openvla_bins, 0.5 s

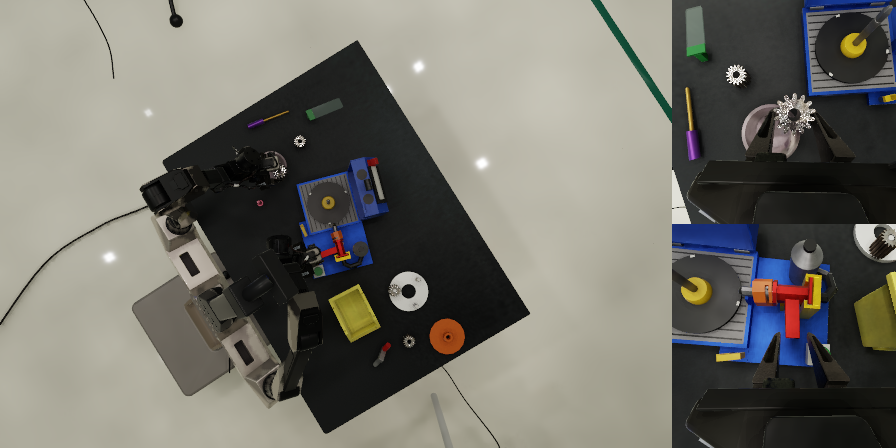R -59 107 1376, 68 -17 71, 33 94 -8, 38. L -192 -178 1372, 68 -8 73, 18 98 -6, 50. Camera 1459, 0 -6 -100

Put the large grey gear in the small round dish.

128 128 128 128 128 128 97 96 110 160 122 94 128 18
